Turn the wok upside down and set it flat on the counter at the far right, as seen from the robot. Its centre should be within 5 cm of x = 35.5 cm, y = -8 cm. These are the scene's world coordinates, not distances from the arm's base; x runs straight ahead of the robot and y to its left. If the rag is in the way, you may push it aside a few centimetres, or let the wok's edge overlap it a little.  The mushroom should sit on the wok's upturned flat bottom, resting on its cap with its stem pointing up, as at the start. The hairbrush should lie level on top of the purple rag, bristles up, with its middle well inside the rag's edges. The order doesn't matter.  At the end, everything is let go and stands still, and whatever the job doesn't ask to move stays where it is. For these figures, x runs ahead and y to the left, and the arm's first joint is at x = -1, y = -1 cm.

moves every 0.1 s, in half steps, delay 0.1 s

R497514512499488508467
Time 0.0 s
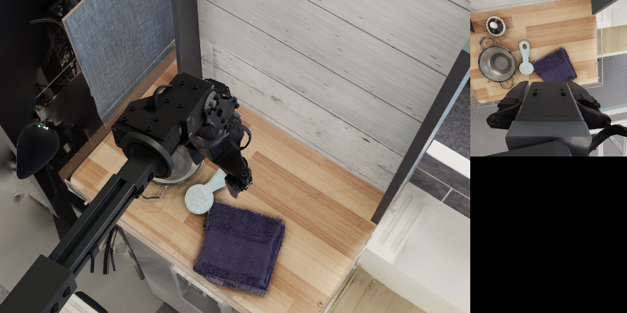C564 R495668329512599500429509570056

R493528525500478518468
R492534533501474522480
R496540535501474522500
R496542535501476522500
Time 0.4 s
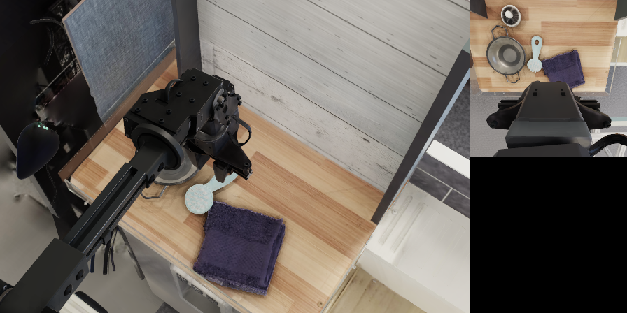C564 R492675335498600500413498550024

R498546534503476522500
R498548534503476522500
R498552534503478524500
R496556537505478524500
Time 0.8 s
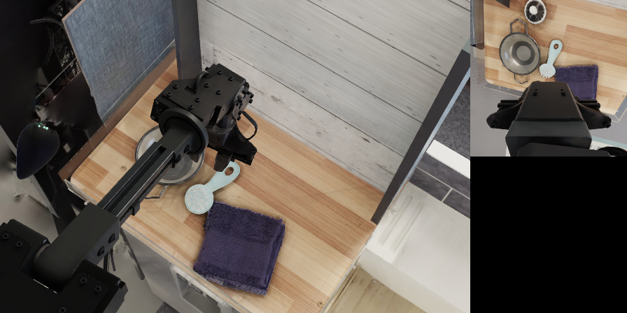C564 R490684341483598501406483531024

R498558536505478524500
R498558532507480521500
R499554528506486519500
R501544524504490516500
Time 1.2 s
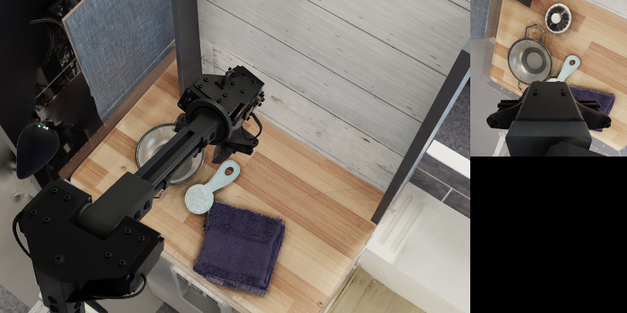C564 R489694347469595501406469514024

R500536520504492514500
R500530516503494510500
R502524514503498508500
R503520512505500507500
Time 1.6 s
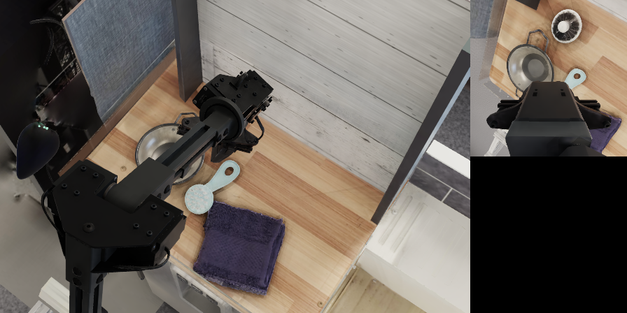C564 R488699350463593501407463507024

R503516510505498505500
R503514510502500504500
R503516510503500506500
R503516510503498506500
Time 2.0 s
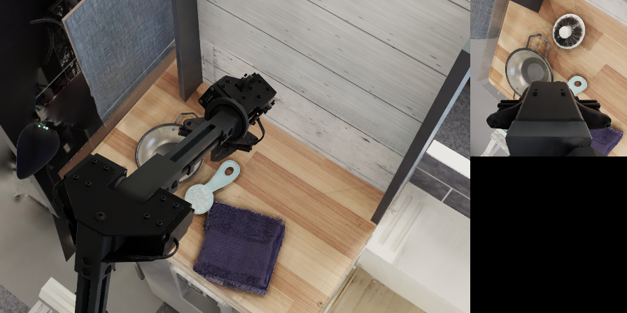C564 R488701351461592501408461504024

R503512508
R504506504
R504502504
R504500504
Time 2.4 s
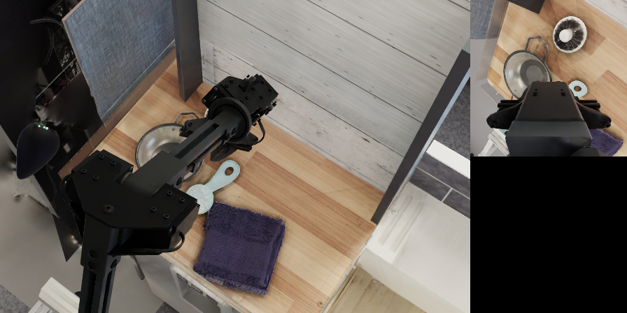C564 R488702352460592501408460502024

R504502502
R502502502
R502500502
R504502502
R504500504
R502502502
hold
hold
R504500504
R502500504
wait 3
R504502500
hold
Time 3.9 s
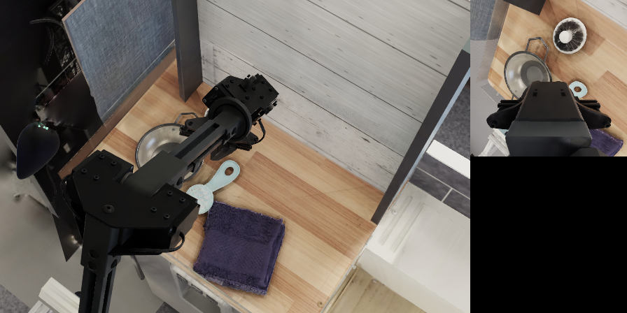C564 R488702352459591501409459503024

hold
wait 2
R490518503
R481536506
R476540503
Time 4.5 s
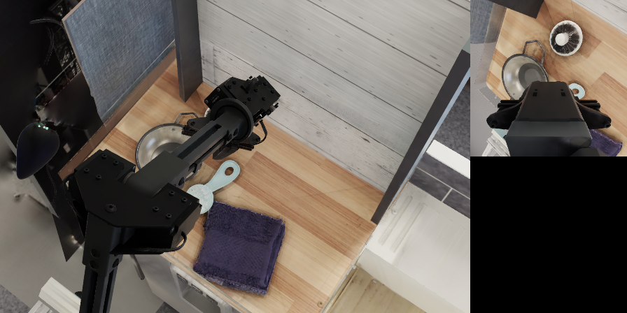C564 R489704354461592505408461505024

R475536495
R477526495
R479520494
R485512496498496502476
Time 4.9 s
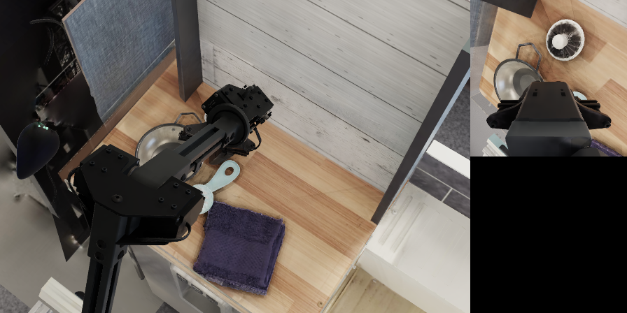C564 R487709354460592505408460505024

R487508495498498502476
R491504495498498500489
R491504493496498502495
R489504493496498502495
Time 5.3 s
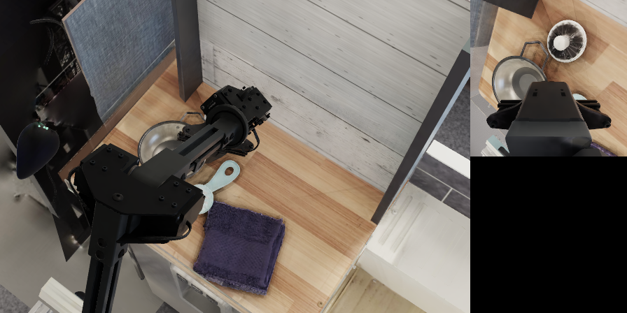C564 R487710354460592505409460504006

R489506493496498502495
R489488493
R491468493
R491438495
R492410497
R496430500
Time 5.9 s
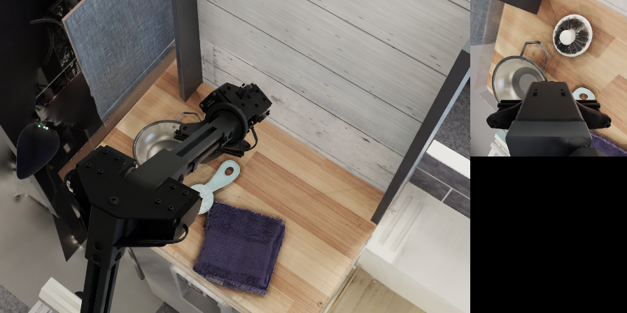C564 R485702353456590502410456507006

R498468502504496496495
R496492496
R496496496
R498494496
R496494496
R496494496
R496494496
R498494496
R496494496
R496496496
R496496496
R498494496
R496494496
R496496496
R496494496
R498494496
R496496496
R496494496
R496494496
R496494496
R496494496
R496494496
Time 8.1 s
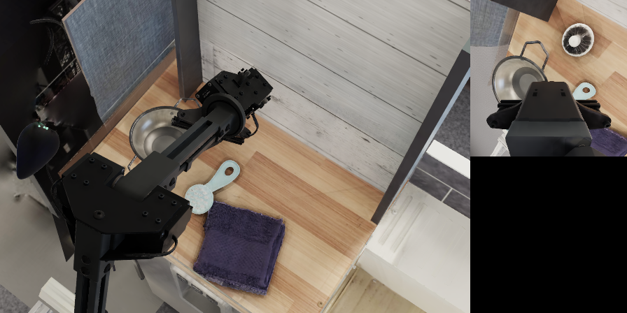C564 R486699354458591504409458506006

R496496498
R496496498
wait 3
R503492494509496489495
R511482491522494477495
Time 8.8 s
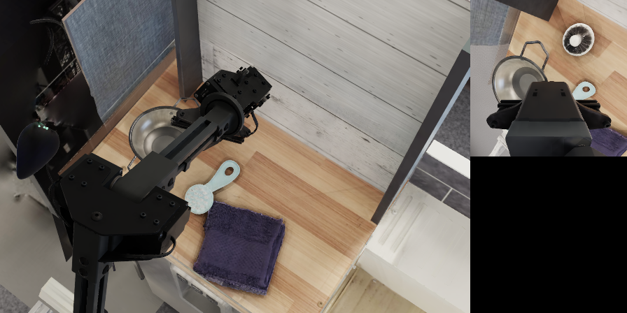C564 R485697353460591504409460504006

R515478488527494471495
R515476488527494471495
R515478488527494471495
R517478490527494469495
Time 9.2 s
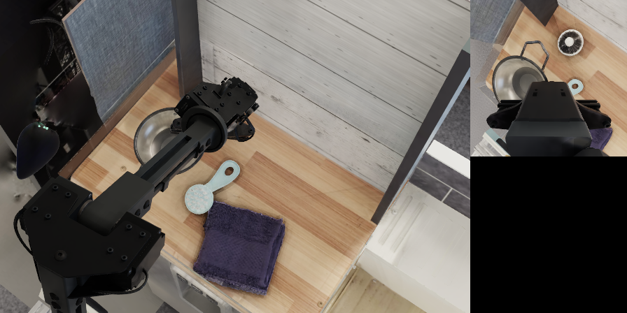C564 R489693351481596523402482493006

R517476490525492469495
R515478488525492469495
R515480488525492469495
R517480488522490467495
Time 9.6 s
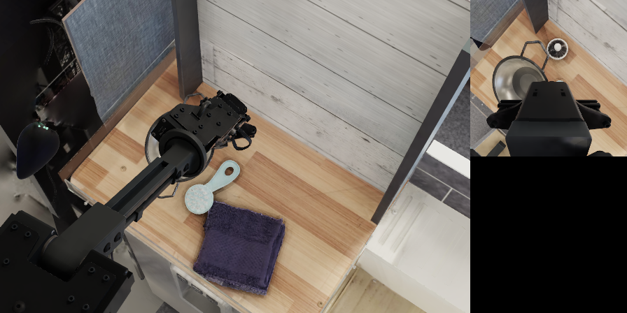C564 R492688349500593538401505487006

R519480490522490467495
R519480490522492467495
R519482488520494467495
R521482488520494465495
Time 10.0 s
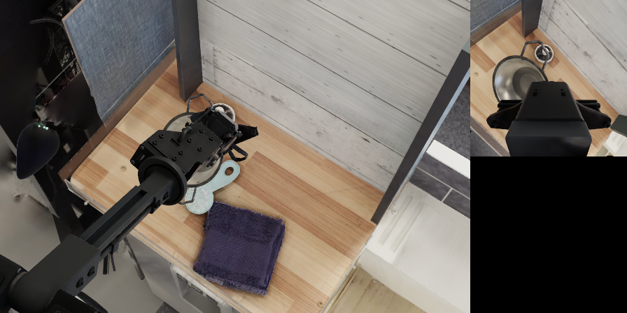C564 R496685347518584552406530483006

R523482487520496465495
R522486485520498465495
R527486487522502467495
R529486487525506469495
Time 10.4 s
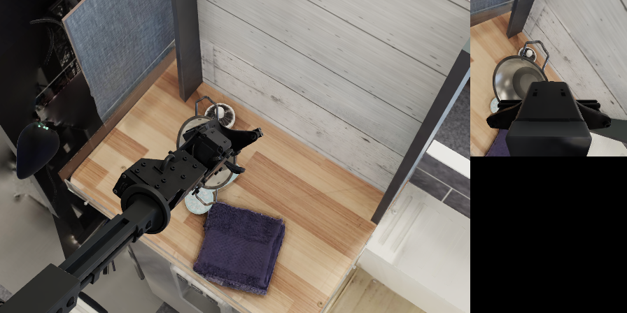C564 R500681346535569564417554487006

R532490484525510471495
R536494482525514473495
R538500483521510471495
R539504485514506466495
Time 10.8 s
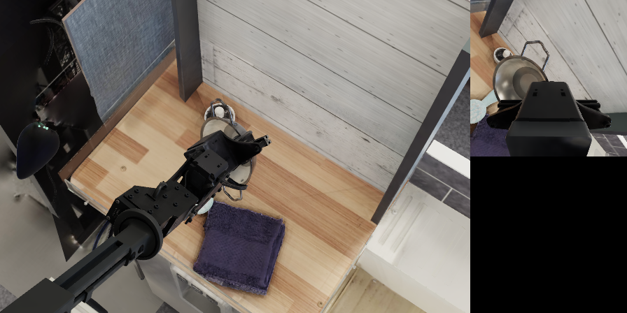C564 R506678344551546572431572503006

R539510487506504465495
R537520486500502464495
R539524485498502464495
R537526488496500464495
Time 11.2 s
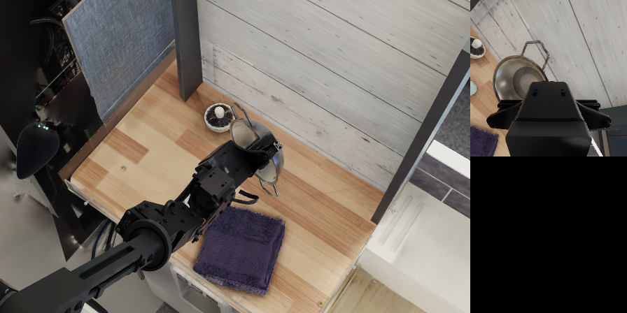C564 R513678343562528574453588506006

R539528489494500462495
R539530489494500462495
R539536487494502464495
R541538489496502464495
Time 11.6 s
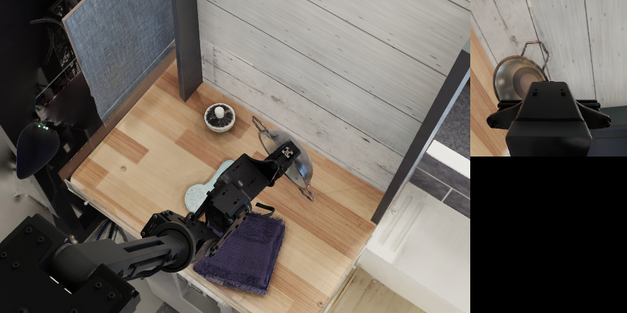C564 R519683342566512574479598503006

R541536491498502464495
R545536493500504464495
R536534496503504470495
R530534497507504477495
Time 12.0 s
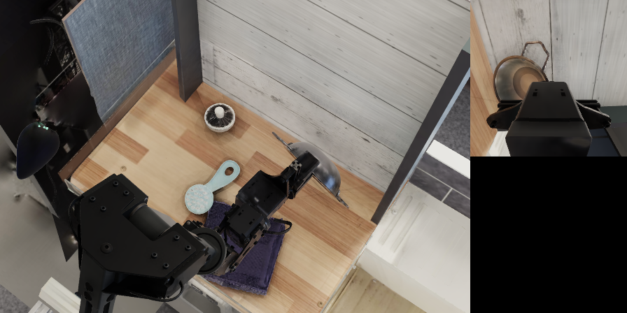C564 R526688341568497573500600504006

R518534500510502483495
R514534502510502485495
R503530492494502503533
R494522483480502518533
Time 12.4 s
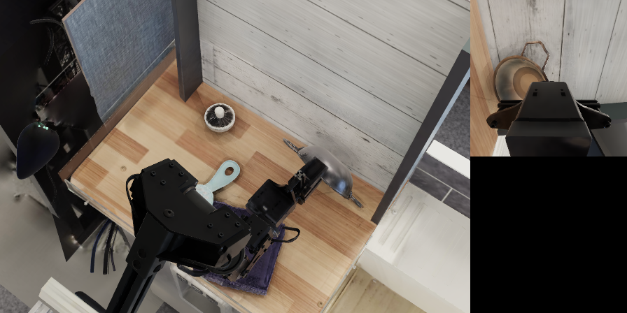C564 R527694342568492573506600506023

R492520483471502526540
R496512486473502523524
R501510494473502523512
R503512494473502525500
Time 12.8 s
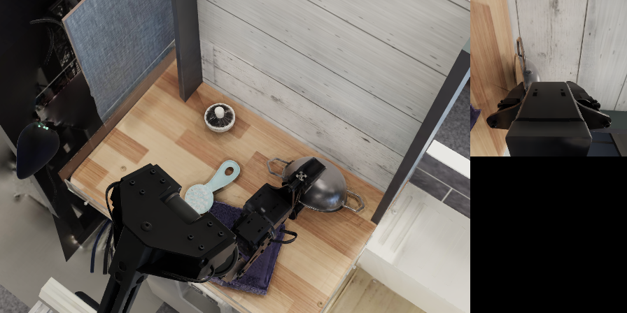C564 R526699341567521571486598484055

R503508494473502525500
R504502496475502525500
R499498492474502523500
R499494492476500523500
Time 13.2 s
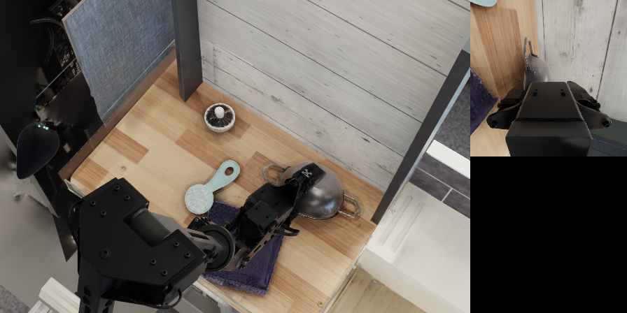C564 R525702339561546564469589466055

R492494485476500523500
R492494481476502521500
R498492486487502512500
R499490490496502502500
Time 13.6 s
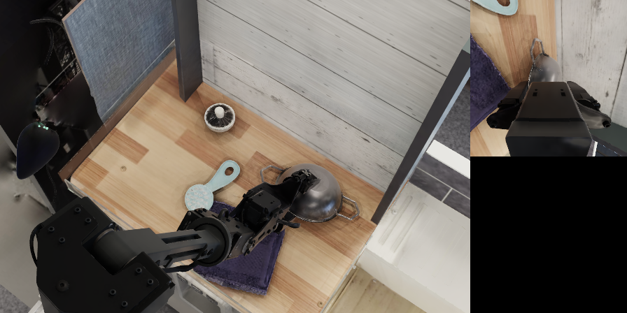C564 R521702336552565556457576452055

R496492486
R494496485498502502500
R492500483
R490500483496502504500
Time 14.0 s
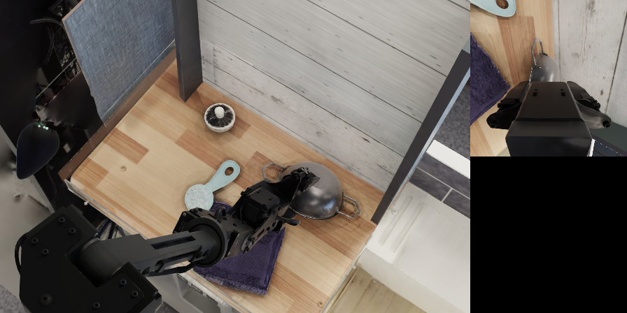C564 R521700335552565556457576452055

R492500483
R494500483496500502500
R496504486
R499506488
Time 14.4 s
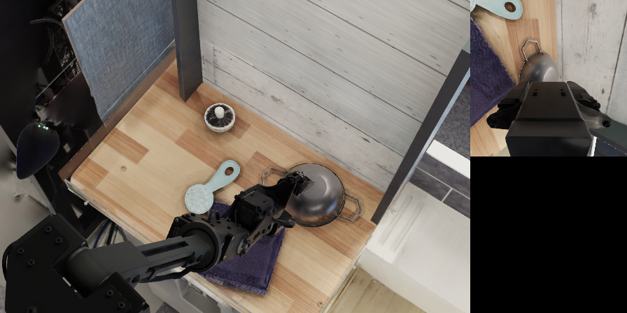C564 R519699334550566555456575450055

R501506492
R501506492
R499506492
R501506492
R501506492
R501504492
R501506492
R501506492
R501504492
R501504492
R501506492
R499506492
R501504492
R499506492
R501506492
R501504492
R501504492
R501506492
R501506492
R501506492
R501506492
R501506492
R502502496
R499504494
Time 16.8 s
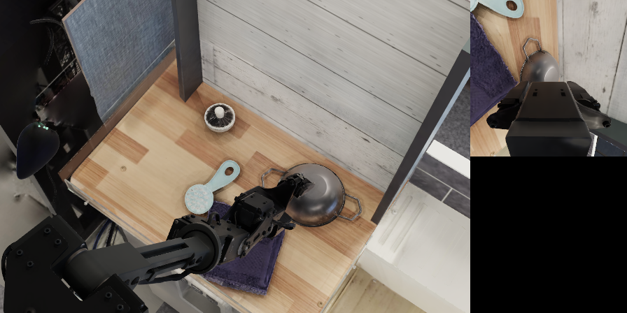C564 R519699333550567555456575450055

R480486500491500507482
R462470504484500514482
R454470521484496520490
R452482536487492524500
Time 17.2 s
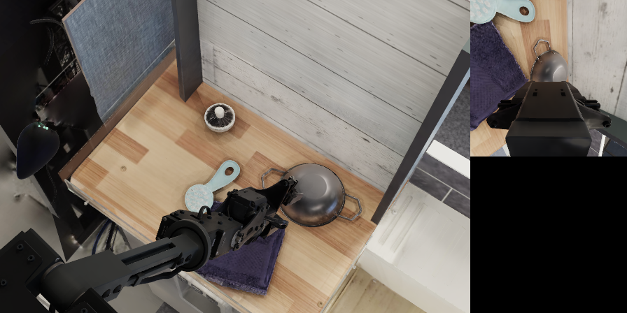C564 R513698332544578545448563442038

R460494533493506529500
R467500526497518529500
R474500521501524526500
R480504516501526524500
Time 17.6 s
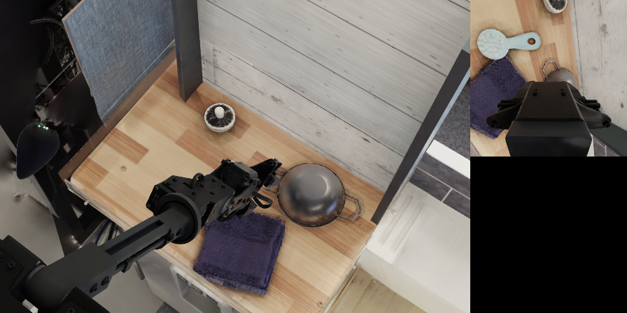C564 R506697336531587539430549448038

R484506516501528524500
R482506516501528522500
R482508514499530522500
R483510512499532522500
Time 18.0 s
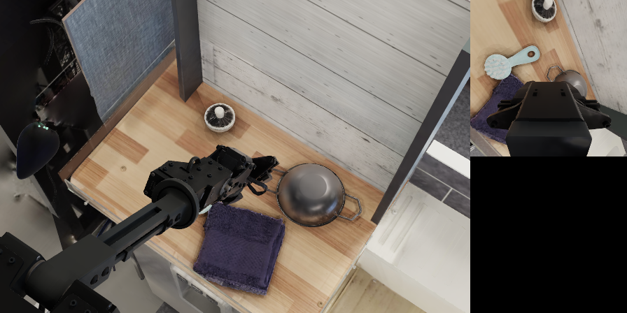C564 R503697338525591534414537466038

R485508514498532520500
R485510514496532519500
R484510514496532519500
R484510514496532519500
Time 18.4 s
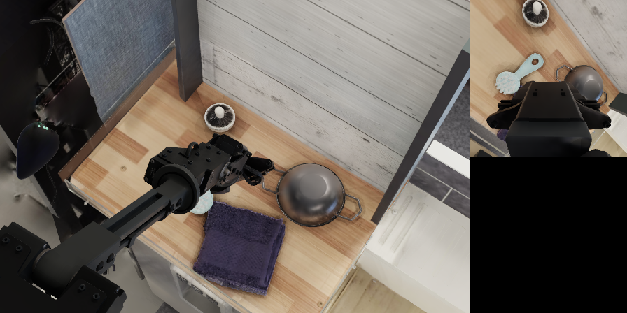C564 R500698340519595526403521492038

R485510512496532517500
R485512512496532515500
R485512512494532515500
R485512512494532515500
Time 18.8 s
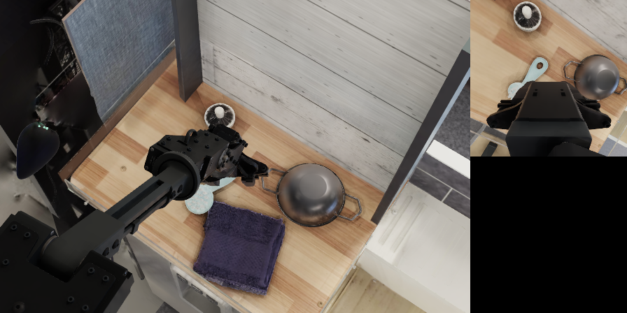C564 R497700341513597520402510516038

R485512512494534515500
R485512512491534513500
R485512512491534513500
R483514512491534511500
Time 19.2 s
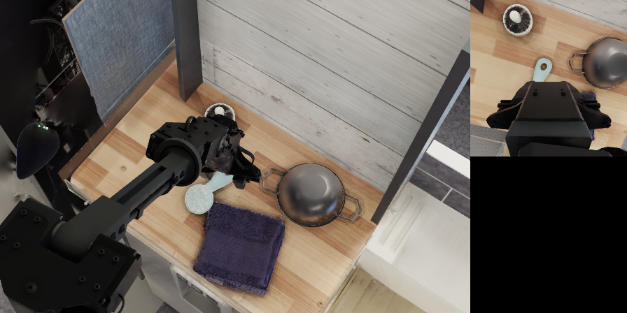C564 R495701342509599513407503537038

R485512510491532511500
R485512510489530509500
R489510509493520507500
R489510511495520505500
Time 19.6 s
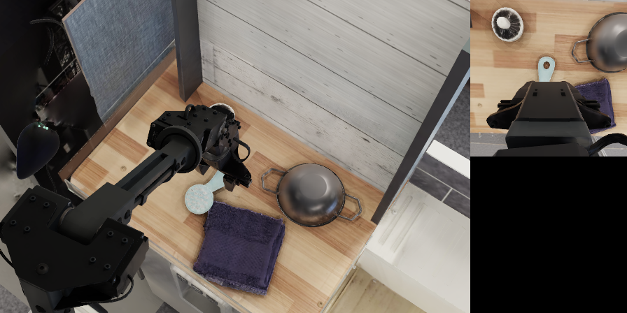C564 R493702343505600506417501556038

R487510510491528507500
R489508509493520505500
R495506507498508502500
R497504506
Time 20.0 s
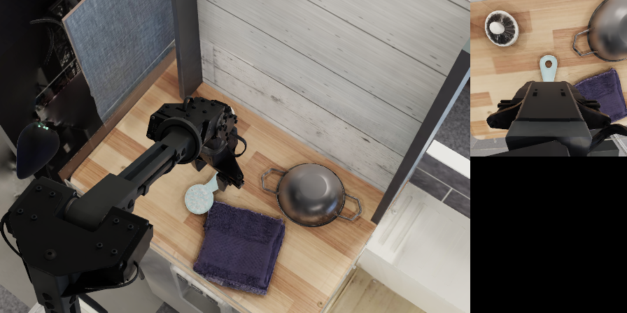C564 R492703344502600502426501567038

R496504504
R497504506
R497504506
R498504504
R498504504
R497504506
R498504504
R498504504
R497504506
R496504504
R498504504
R498504504
R496504504
R497504506
R498504504
R498504504
R498504504
R497504506
R497504506
R497504506
R498504504
R498504504
R498502504
R496502504
R499524506
R499546506
R498550504
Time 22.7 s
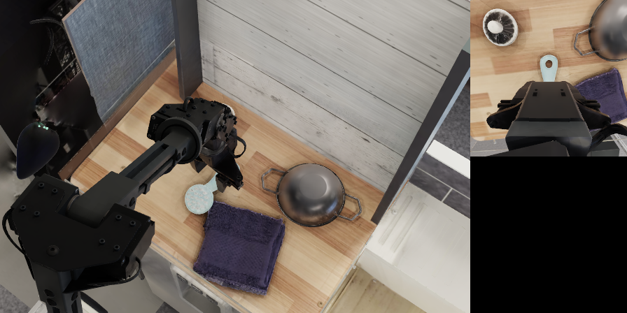C564 R492707345502600501426501567038

R496542502
R496530500
R496524498
R496514496498500502462
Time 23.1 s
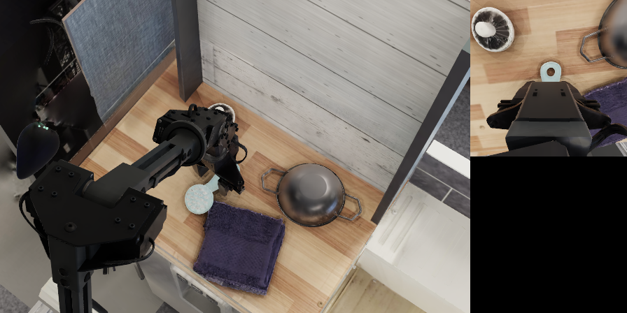C564 R492712346502600502426501567038

R494510497498500502462
R496506496500500502476
R496506496500500502479
R496508496498500502479
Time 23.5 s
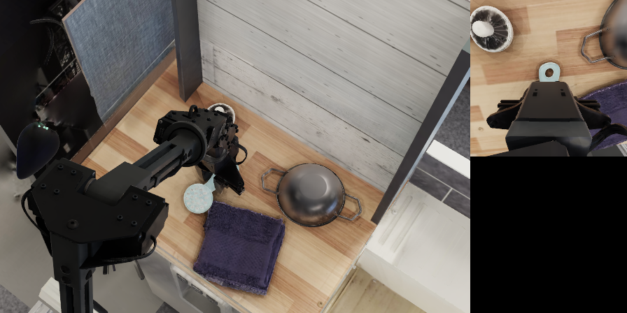C564 R492712346502600501426501567022

R496508498498500502479
R496488496
R496470498
R496438500
R498414502
R501436508506500497490
R503472508508500497490
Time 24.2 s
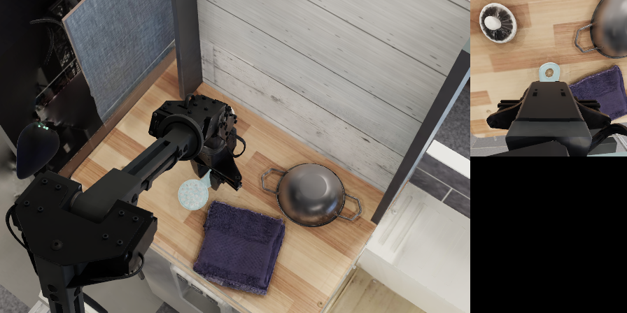C564 R491702344500600499426501567022

R500494504
R500496504
hold
hold
R500496502
hold
R500498502
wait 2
R513502474
R526506449
R532508432
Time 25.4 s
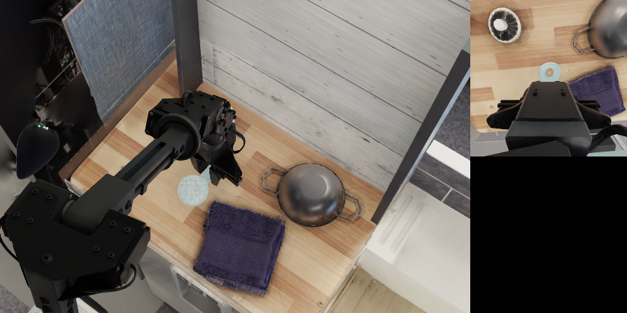C564 R492702341501600499424501565022

R529504452
R527504455
R530508446
R531508440
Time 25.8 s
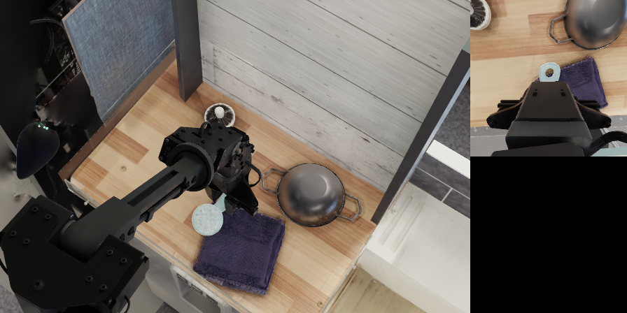C564 R498703329501600499424501565021

R525506455
R519516470
R512524479
R508526479
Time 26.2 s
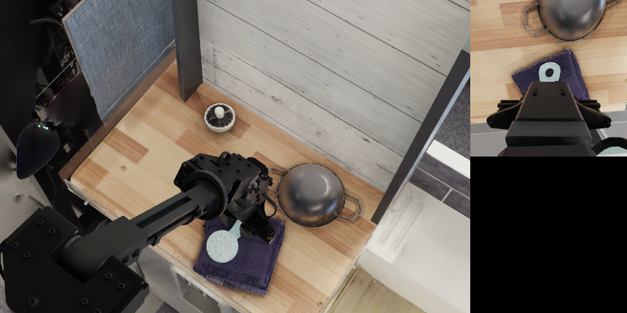C564 R502705324502600501425501566021

R506524483
R506520485
R503518488
R501518490
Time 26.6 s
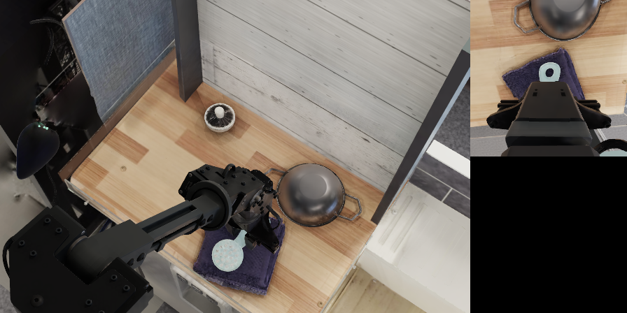C564 R503707323503600501425501566021

R499520494
R499522494
R499520494
R499514494498502502517
